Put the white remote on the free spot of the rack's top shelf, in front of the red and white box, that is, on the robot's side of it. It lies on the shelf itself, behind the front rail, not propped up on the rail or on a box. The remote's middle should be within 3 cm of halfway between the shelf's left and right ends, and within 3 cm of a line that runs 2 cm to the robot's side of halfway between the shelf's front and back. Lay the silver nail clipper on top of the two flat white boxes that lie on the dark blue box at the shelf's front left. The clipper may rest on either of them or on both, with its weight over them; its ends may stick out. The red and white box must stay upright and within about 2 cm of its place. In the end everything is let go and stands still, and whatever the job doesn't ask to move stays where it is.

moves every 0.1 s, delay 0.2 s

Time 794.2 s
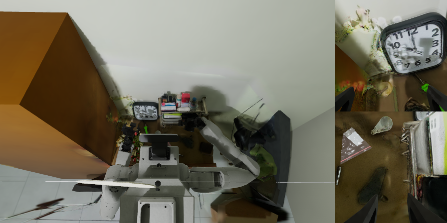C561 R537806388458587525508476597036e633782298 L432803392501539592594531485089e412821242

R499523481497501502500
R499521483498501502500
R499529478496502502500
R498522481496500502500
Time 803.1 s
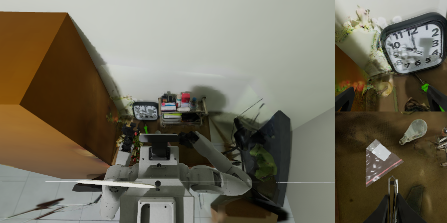C561 R522829371448584515513490599012e623797284 L432803392501539592594531485089e412821242

R489444535507498499500
R488441537507497500500e489498551
R487438539507497500500e486496555
R485437543508497500500e484493560
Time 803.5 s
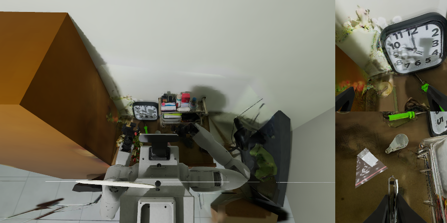C561 R519812381449584517509486599012e622796299 L432803392501539592594531485089e412821242

R485437546508497500500e483489563
R483437551508497499500e479486568
R481436556508497499500e475482571
R477437563509497500500e470480574
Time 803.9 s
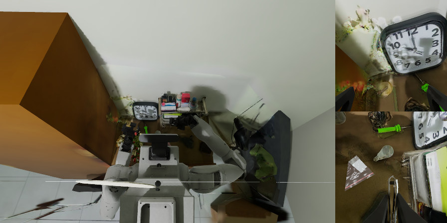C561 R515797391448583520506480598012e618794315 L432803392501539592594531485089e412821242

R481450551507498500500e476483558
R479450556507497500500e473480560
R482463554506498500500e474483551
R486475551506498500500e477487540
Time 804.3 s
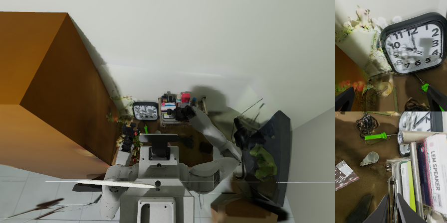C561 R511786403448583523504476597012e612791329 L432803392501539592594531485089e412821242

R491486538504499500500e483492526
R496498523
R498508513
R499509510
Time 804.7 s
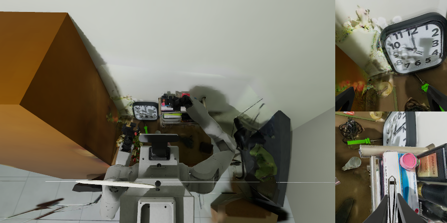C561 R507778420448581526502471596012e605787341 L432803392501539592594531485089e412821242

R499507508
R499506506
R499506505
R499507505
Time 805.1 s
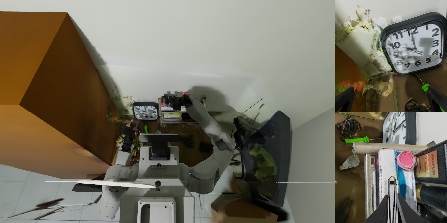C561 R507782422448582525502472596012e604788342 L432803392501539592594531485089e412821242

R499506505
R499505504
R499505504
R500504503501500500514
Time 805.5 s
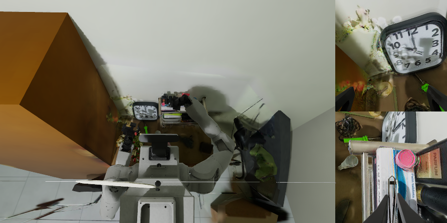C561 R507784424448582525502472596012e603789341 L432803392501539592594531485089e412821242

R499502502501500500514
R499500501501500500510
hold
hold
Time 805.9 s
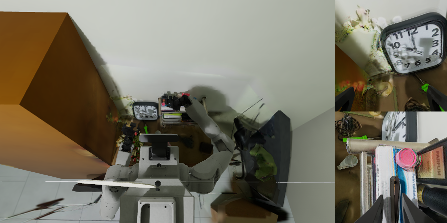C561 R507785424448582525502472596024e603789341 L432803392501539592594531485089e412821242

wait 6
R501492498
R502485496
R505476488500500500536
R508468481501500500536
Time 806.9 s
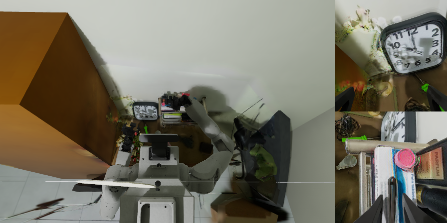C561 R506784424448581525502471596024e604789341 L432803392501539592594531485089e412821242

R511465474501500499522
R514466470500501499505
R509478480
R505492493
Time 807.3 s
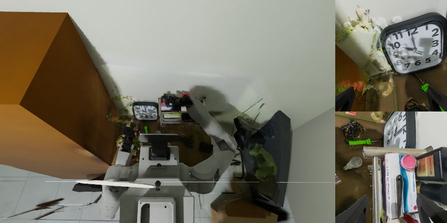C561 R509771414448581526502471596059e607785341 L432803392501539592594531485089e412821242

R502501500
R501502500
hold
hold
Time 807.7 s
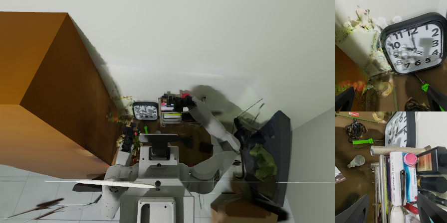C561 R510768412448581527502469595059e610783341 L432803392501539592594531485089e412821242

hold
hold
hold
hold
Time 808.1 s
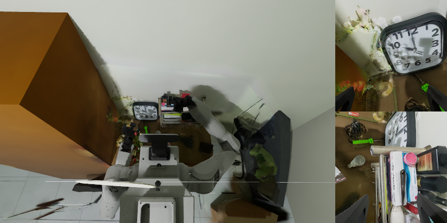C561 R510769412448581527502470595059e610783341 L432803392501539592594531485089e412821242

hold
hold
hold
hold
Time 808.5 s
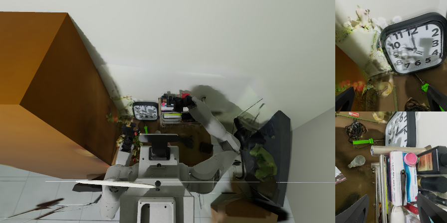C561 R510769412448581527502470595059e610783341 L432803392501539592594531485089e412821242

hold
hold
hold
hold
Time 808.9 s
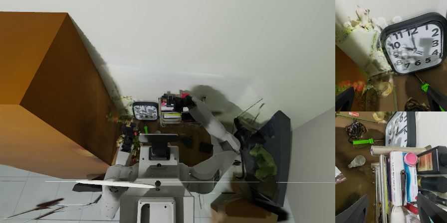C561 R510769412448581527502470595059e610783341 L432803392501539592594531485089e412821242

done
